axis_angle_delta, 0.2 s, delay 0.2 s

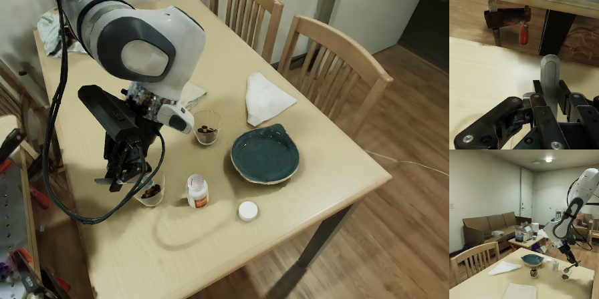R 312 -49 134, -64 -14 -76, -22 98 1, 21. Camera 356 -429 620, 31 55 -78, 87 -49 0

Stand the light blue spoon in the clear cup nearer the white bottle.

position: 0.1 0.0 -3.4; rotation: -0.65 0.57 -0.50 0.9; gripper: 5.2
